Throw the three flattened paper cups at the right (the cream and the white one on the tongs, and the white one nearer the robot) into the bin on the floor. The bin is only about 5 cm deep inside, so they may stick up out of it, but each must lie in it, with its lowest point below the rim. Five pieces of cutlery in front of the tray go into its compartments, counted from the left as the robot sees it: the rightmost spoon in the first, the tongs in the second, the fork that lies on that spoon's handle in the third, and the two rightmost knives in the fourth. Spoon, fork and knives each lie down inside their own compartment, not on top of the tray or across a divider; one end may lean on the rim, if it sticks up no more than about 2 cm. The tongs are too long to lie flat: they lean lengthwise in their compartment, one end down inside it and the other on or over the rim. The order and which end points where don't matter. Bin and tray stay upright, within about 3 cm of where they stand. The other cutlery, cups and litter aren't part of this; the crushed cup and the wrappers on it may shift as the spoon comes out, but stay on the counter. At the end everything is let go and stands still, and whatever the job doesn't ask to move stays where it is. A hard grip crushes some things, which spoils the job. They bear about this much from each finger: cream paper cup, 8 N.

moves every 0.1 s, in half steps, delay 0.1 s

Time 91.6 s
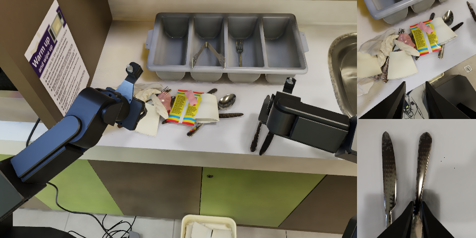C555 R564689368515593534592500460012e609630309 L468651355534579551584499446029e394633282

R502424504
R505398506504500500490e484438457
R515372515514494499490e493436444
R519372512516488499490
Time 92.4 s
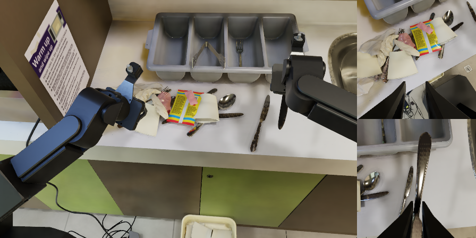C555 R565651375512586550598496482012e605612295 L468651355534579551584499446029e394633282

R549496634521492506490
R544500626519494506490
R537492599517498506490
R525494572511500505490
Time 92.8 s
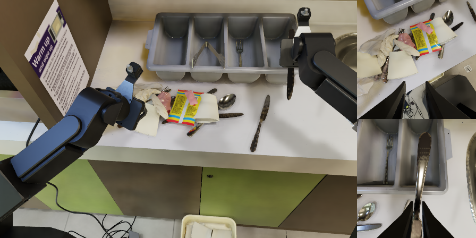C555 R572650398506578562600498492012e606619302 L468651355534579551584499446029e394633282

R513492537506500503490
R512494517502504504490e503516512
R509496507e509514507
R507502507501502506490
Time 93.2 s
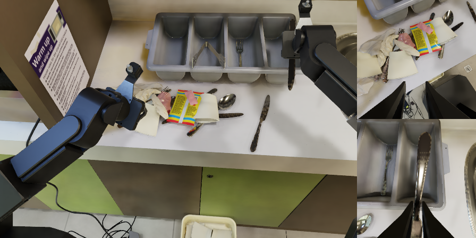C555 R573649404506576565600498493012e605622305 L468651355534579551584499446029e394633282

R511504507501504506490
R511500507500504504490
R511500505
R508500503
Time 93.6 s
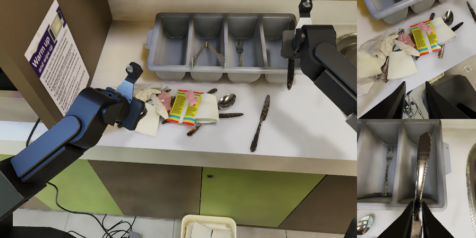C555 R574649405505576565600499492012e605623306 L468651355534579551584499446029e394633282

R504500502
hold
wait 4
R502496524506500501490
R504492546510500501490
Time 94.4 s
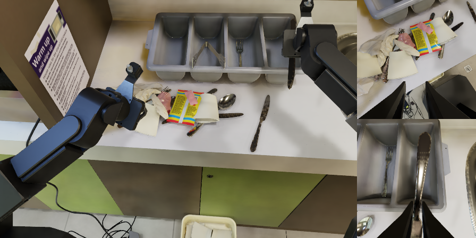C555 R574649406505575565600500492012e604624307 L468651355534579551584499446029e394633282

R508490586518502500490
R503484616524500498490
R503494624522502500490
R515500621522508502490
